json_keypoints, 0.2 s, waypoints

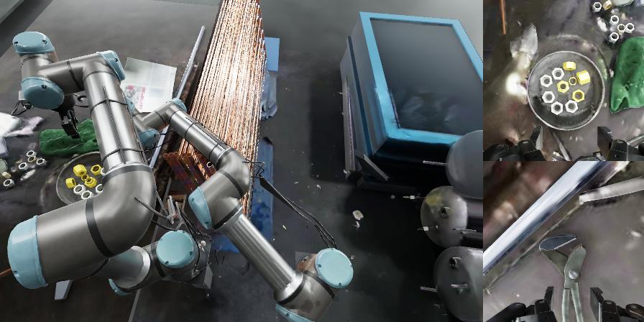R 494 583 42, 20 20 -96, -72 69 0, 46. L 314 647 334, -9 15 -98, 87 50 0, 66. Camera -164 45 1037, 51 4 -86, 11 -99 2
{"right": {"points": [469.8, 558.8, 157.4, 517.6, 560.6, 42.6, 470.3, 606.0, 42.3]}, "left": {"points": [324.3, 628.5, 452.6, 350.7, 668.2, 334.4, 276.6, 625.4, 334.5]}}

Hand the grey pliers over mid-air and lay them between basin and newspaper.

{"right": {"points": [454.7, 544.4, 225.7, 502.6, 546.4, 110.9, 455.3, 591.8, 110.7]}, "left": {"points": [324.3, 628.4, 452.6, 350.4, 668.0, 334.4, 276.9, 625.5, 334.5]}}
